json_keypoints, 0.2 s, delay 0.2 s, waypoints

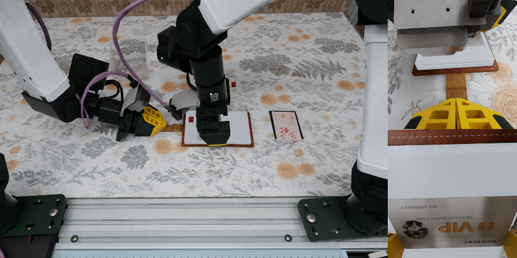R 214 -75 16, 0 -15 -99, 100 -4 1, 86. L 216 54 13, -3 -93 -37, -100 5 -4, 0. Camera -161 -33 457, 63 2 -77, 0 -100 -2
{"right": {"points": [213.4, -56.4, 135.0, 160.5, -72.7, 16.0, 266.5, -76.5, 16.8]}, "left": {"points": [219.1, 165.1, 57.2, 205.7, 54.1, 12.3, 225.7, 53.2, 13.2]}}

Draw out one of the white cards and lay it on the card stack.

{"right": {"points": [213.1, -58.2, 137.3, 162.0, -72.9, 18.2, 264.5, -76.3, 18.8]}, "left": {"points": [213.8, 169.3, 51.2, 199.8, 59.9, 2.8, 219.8, 59.2, 2.7]}}
